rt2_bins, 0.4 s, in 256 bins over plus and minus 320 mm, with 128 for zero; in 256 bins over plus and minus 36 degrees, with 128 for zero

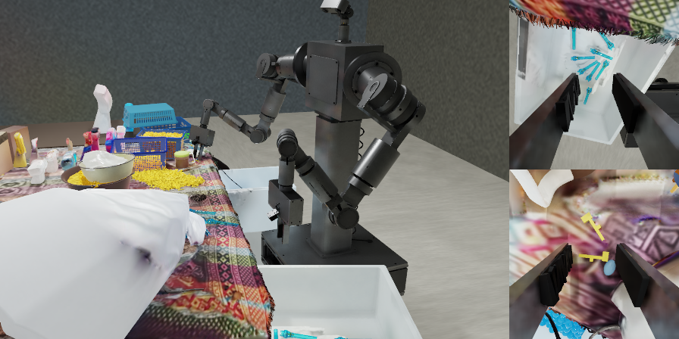R 432 -653 26, 29 12 -95, 39 -92 0, 41. L 422 526 128, 2 -2 -100, 1 -100 2, 31. Camera 935 1679 815, -32 -88 -34, -94 34 0

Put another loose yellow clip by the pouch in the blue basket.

0 129 128 125 128 128 128 190 128 128 128 128 128 128 174
